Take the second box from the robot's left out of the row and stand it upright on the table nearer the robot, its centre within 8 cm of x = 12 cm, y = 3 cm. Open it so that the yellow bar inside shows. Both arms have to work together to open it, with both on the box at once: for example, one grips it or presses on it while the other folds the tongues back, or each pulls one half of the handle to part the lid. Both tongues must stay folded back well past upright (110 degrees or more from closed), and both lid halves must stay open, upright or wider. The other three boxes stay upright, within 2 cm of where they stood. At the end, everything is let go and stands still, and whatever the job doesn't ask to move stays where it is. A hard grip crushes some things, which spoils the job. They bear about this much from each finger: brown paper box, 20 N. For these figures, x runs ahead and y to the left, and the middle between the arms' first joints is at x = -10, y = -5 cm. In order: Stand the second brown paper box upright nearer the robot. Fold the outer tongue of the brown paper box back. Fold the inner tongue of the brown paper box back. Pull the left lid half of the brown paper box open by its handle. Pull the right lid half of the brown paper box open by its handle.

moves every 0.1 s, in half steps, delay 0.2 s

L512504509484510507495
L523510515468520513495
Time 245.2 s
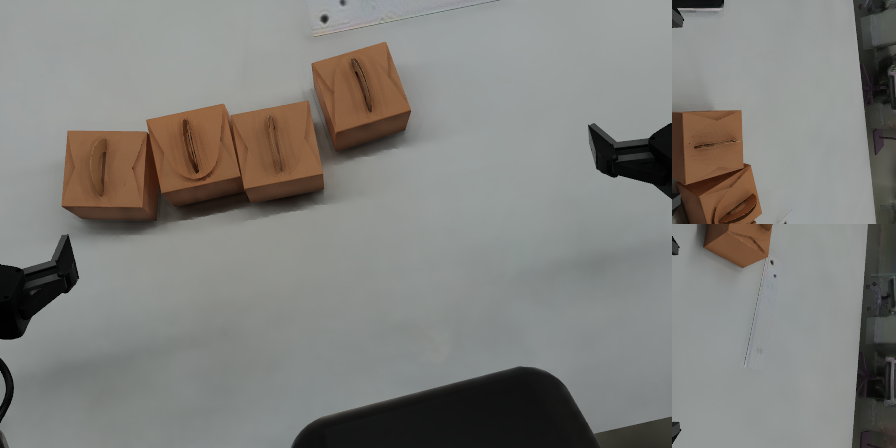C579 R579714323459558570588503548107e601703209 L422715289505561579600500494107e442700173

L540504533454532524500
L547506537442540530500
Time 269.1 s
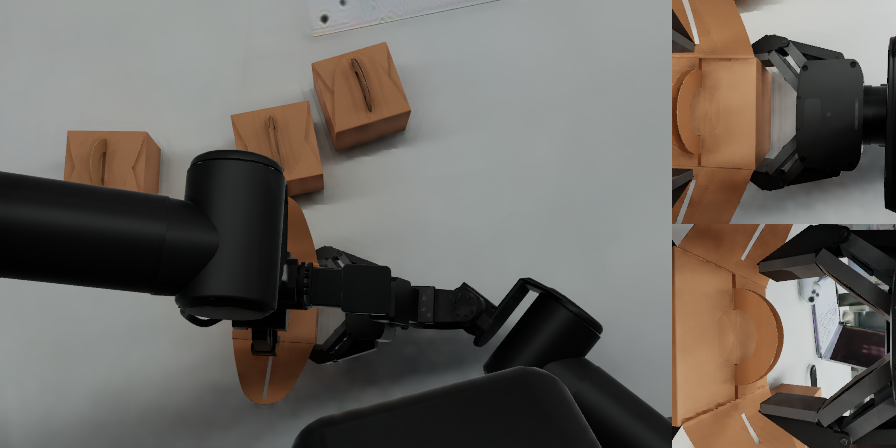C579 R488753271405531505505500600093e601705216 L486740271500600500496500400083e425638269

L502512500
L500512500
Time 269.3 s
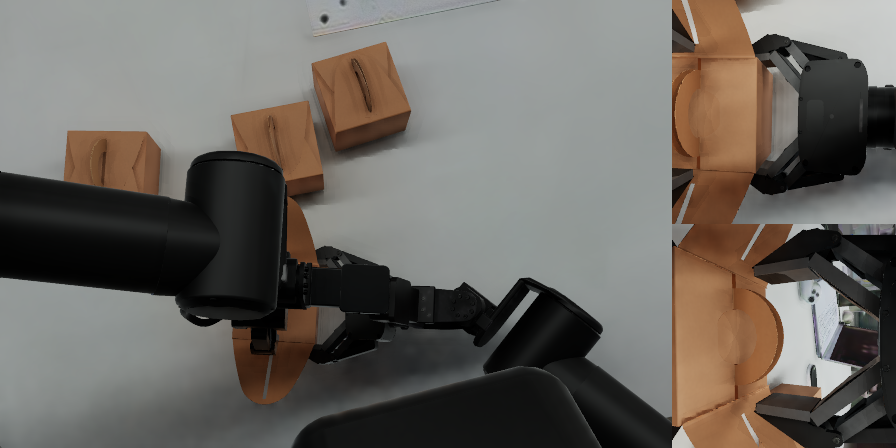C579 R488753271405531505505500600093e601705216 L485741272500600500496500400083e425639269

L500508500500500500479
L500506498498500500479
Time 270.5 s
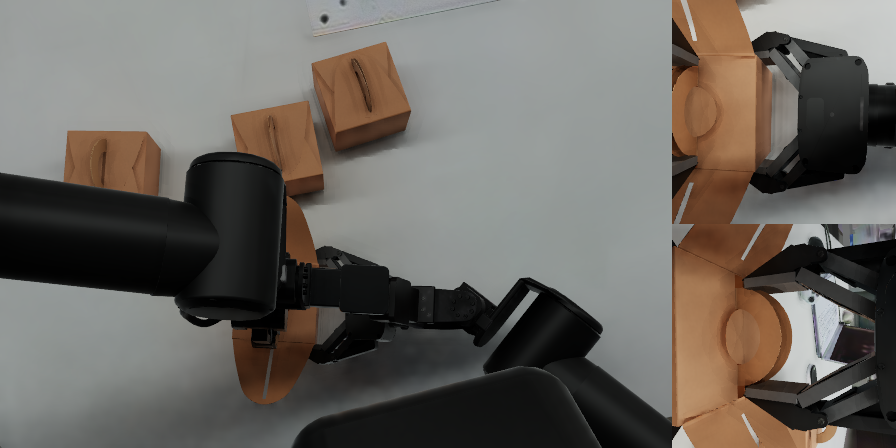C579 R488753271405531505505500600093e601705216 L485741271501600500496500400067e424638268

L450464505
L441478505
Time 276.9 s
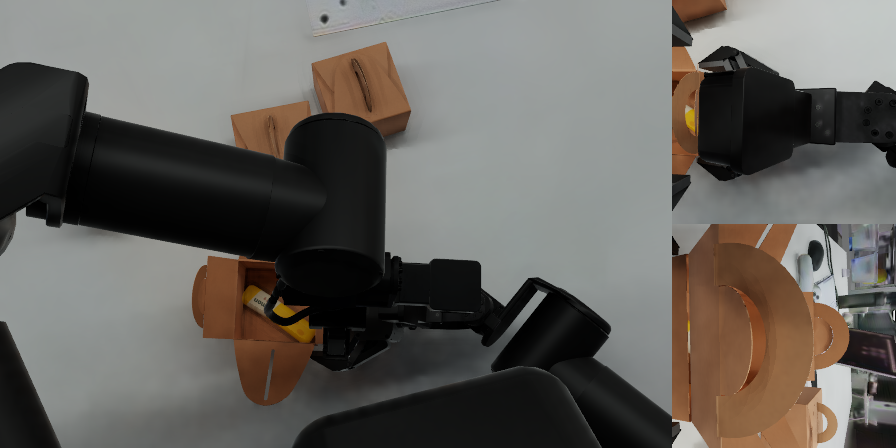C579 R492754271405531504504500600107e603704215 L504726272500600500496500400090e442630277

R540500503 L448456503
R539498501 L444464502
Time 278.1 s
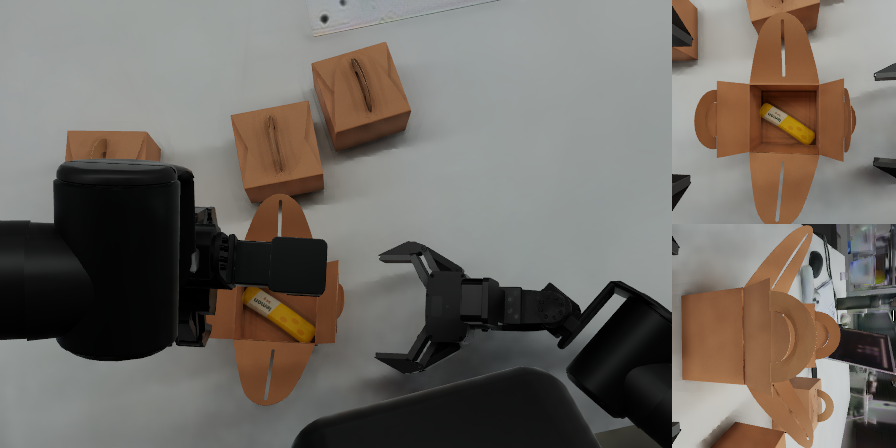C579 R511748270405531504504500600107e618696212 L469714274500600500496500400090e408618250

R514482501 L454498494
R512486503 L466498495
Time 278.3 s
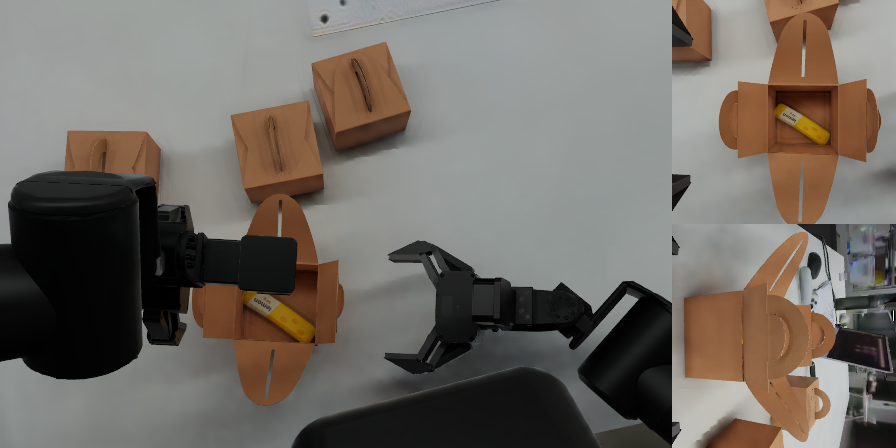C579 R513746270405531504504500600107e620694212 L463713274500600500496500400090e404617244

R508490502 L473498494
R506492501 L477498495
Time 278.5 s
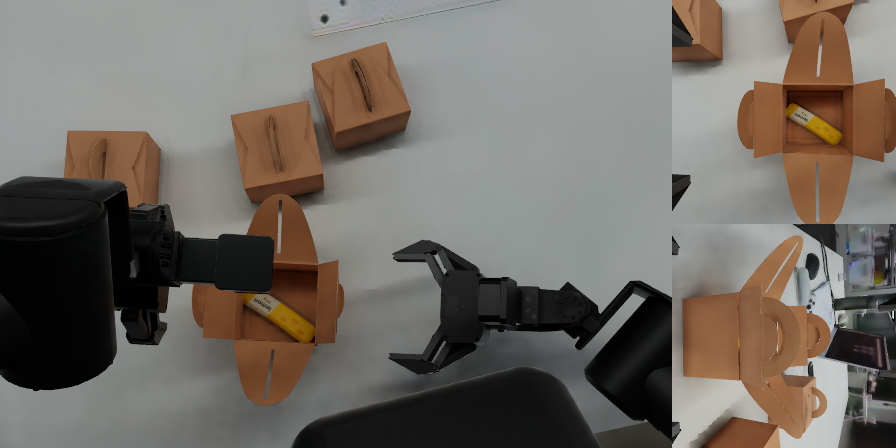C579 R515744270405531504504500600107e621693211 L459713274500600500496500400090e402617239

R504494501 L481500494
R503496503 L487500495
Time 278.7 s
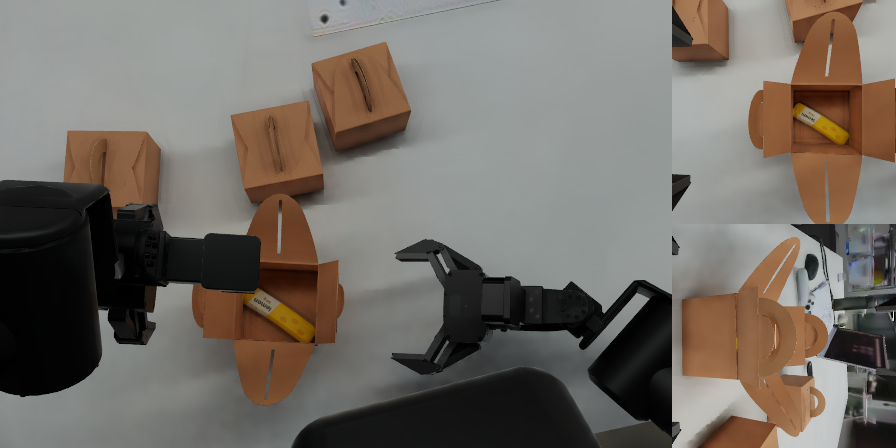C579 R515743270405531504504500600107e622692211 L456713274500600500496500400090e400616236

R503496503 L489500493
R503496503 L489498495
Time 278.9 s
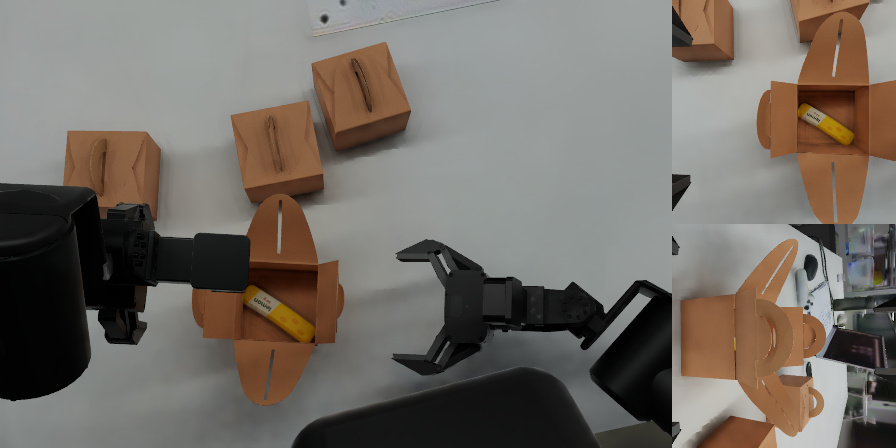C579 R515742270405531504504500600107e622692211 L454713274500600500496500400090e399616234

R503496503 L491500496
R503496503 L491500496
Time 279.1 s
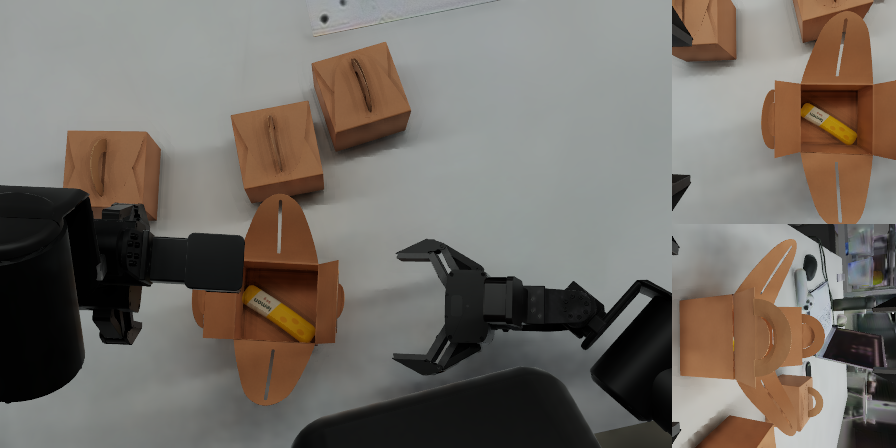C579 R515742270405531504504500600107e623692211 L453712274500600500496500400090e399616233

R503498503 L491500496
R503500503 L495500495
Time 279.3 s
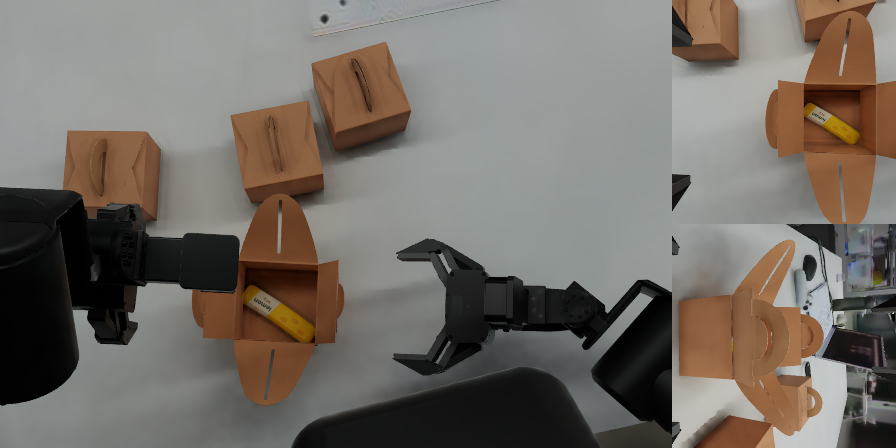C579 R515741270405531504504500600107e623691211 L452712274500600500496500400090e398616231

R503500503 L499500496
L501500496
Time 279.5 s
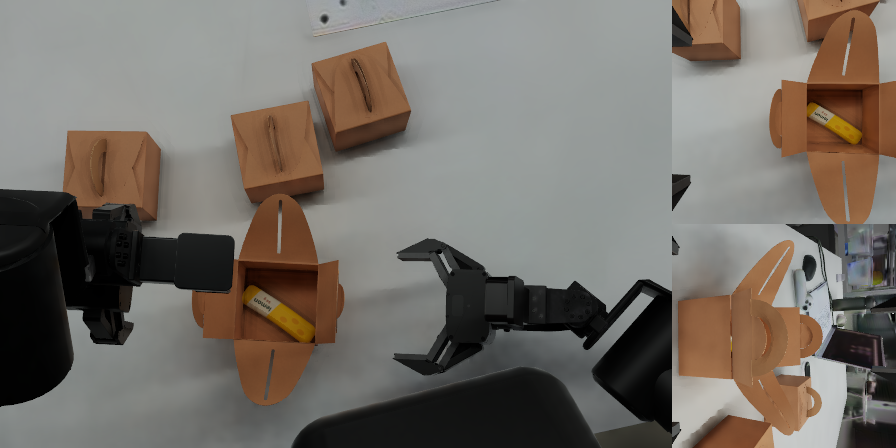C579 R515741270405531504504500600107e623691211 L451712274500600500496500400090e398616231

L501500496
L501500496
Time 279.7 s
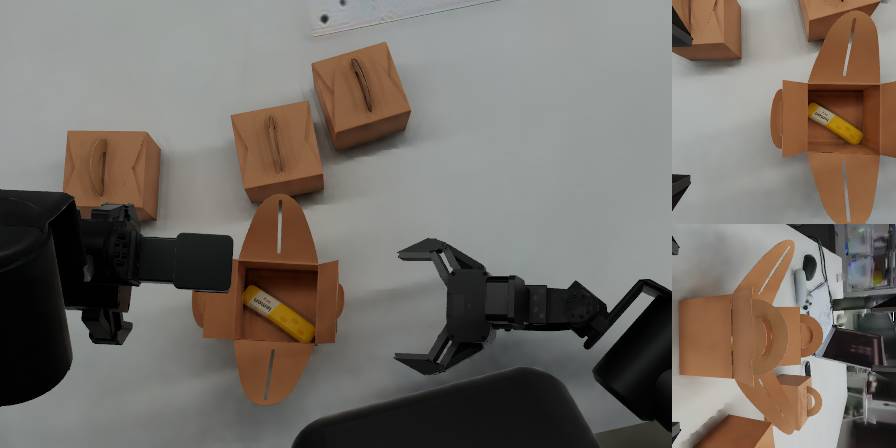C579 R516741270405531504504500600107e623691211 L451712274500600500496500400090e398616230

L501500496
L501500496
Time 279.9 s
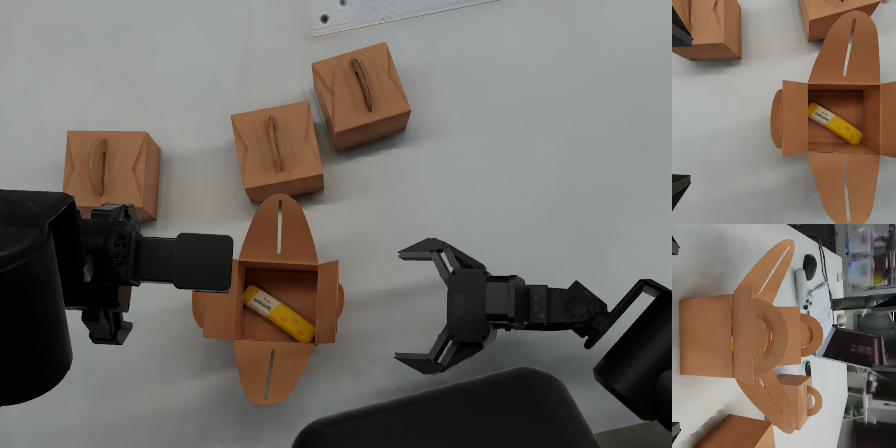C579 R516741270405531504504500600107e623691211 L451712274500600500496500400090e398616230

hold
hold
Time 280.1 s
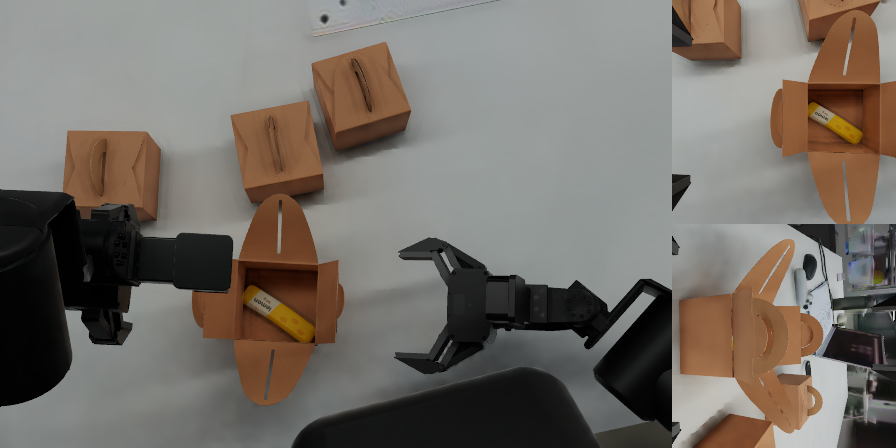C579 R516741270405531504504500600107e623691211 L451712274500600500496500400090e398616230

hold
hold
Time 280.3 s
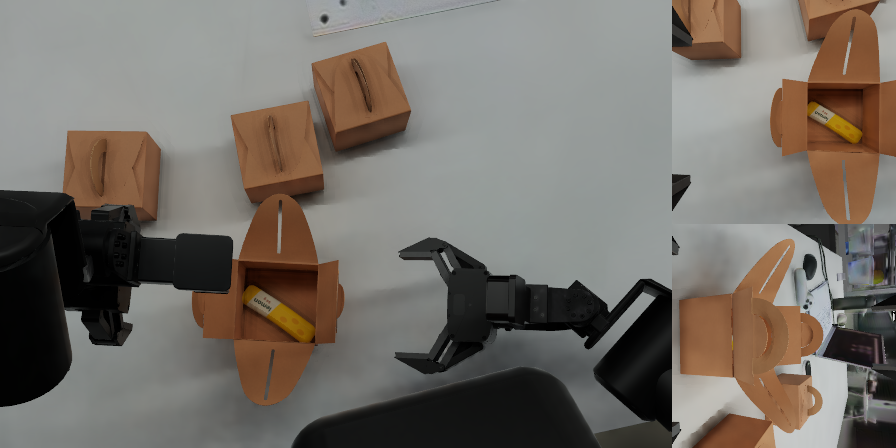C579 R516741270405531504504500600107e623691211 L451712274500600500496500400090e398616230

hold
hold
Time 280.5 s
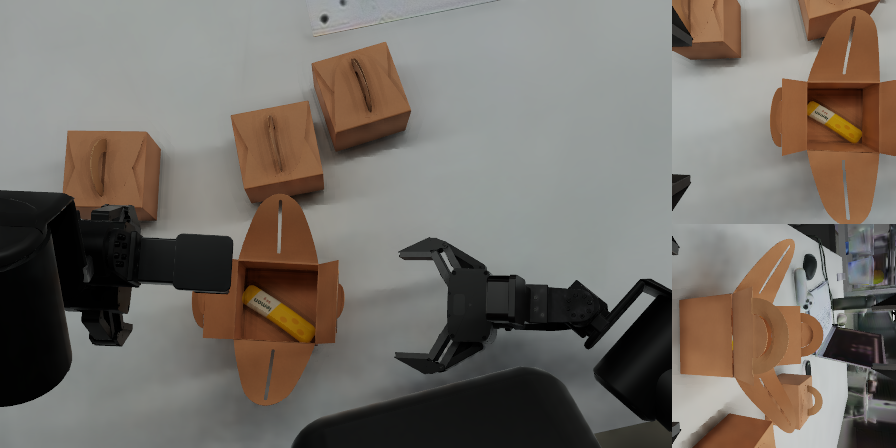C579 R516741270405531504504500600107e623691211 L451712274500600500496500400090e398616230

hold
hold
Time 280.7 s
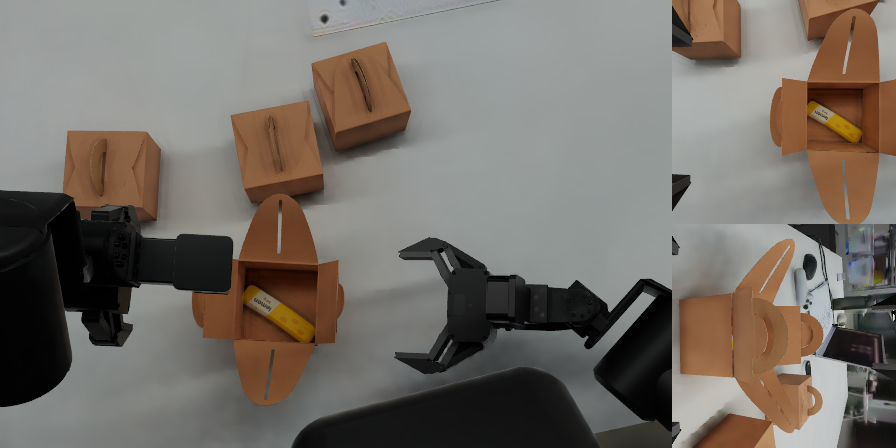C579 R516741270405531504504500600107e623691211 L451712274500600500496500400090e398616230

hold
hold
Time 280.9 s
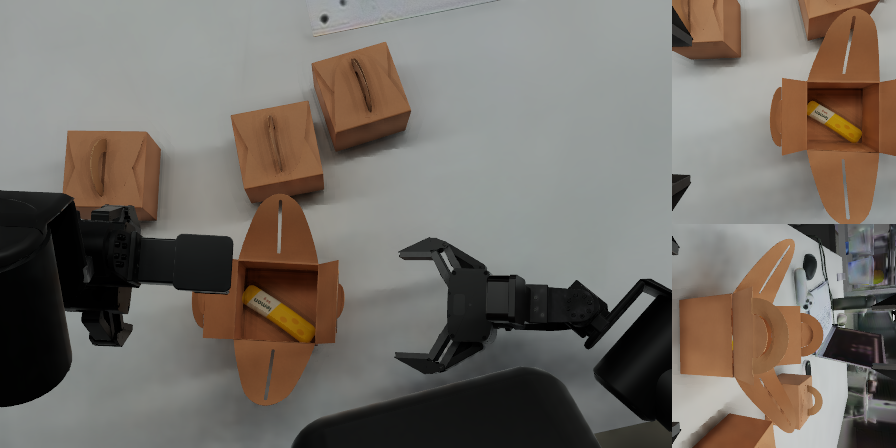C579 R516741270405531504504500600107e623691211 L451712274500600500496500400090e398616230

done
